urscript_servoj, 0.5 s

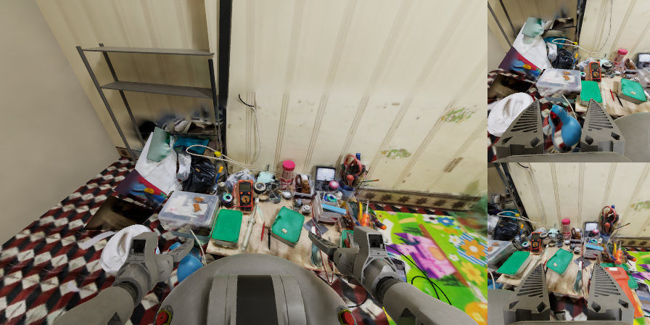R joints -107 1 9 -156 5 -45 6, 355 -260 291, 80 2 -60, 0 -100 -4, 119. L joints 108 1 -9 -155 -4 46 -6, 342 268 272, 77 -1 -63, -2 -100 -1, 119. Base. Camera 43 26 856, 78 0 -63, 0 -100 0
servoj([-1.8671, 0.0194, 0.1567, -2.7154, 0.0924, -0.7922, 0.1094]) # right
rq_move(2) # right
servoj([1.8767, 0.0152, -0.1580, -2.6966, -0.0655, 0.8084, -0.1050]) # left
rq_move(3) # left
set_base([0.000, 0.000, 0.0000])

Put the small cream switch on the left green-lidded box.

servoj([-1.6215, -0.1143, 0.1011, -2.5028, 0.0690, -0.8819, 0.1624]) # right
rq_move(188) # right
set_base([0.000, 0.000, -0.0002])
